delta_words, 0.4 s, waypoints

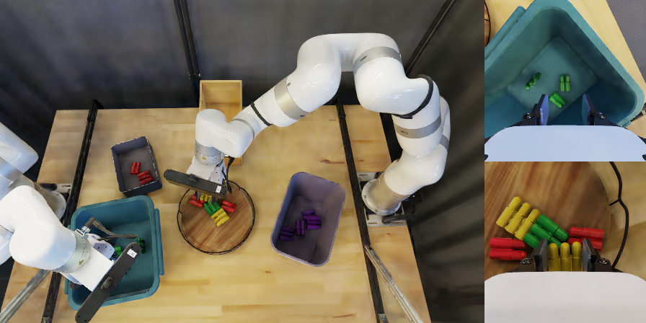R -124 937 324, -12 91 -39, -95 0 31, 42. L -352 817 104, 0 100 0, -54 0 -84, 45. Camera 991, -1 90 43, 100 1 0

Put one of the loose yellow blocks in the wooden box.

R up 5 tipaway 0 close 42 L right 0 tipaway 0 open 1
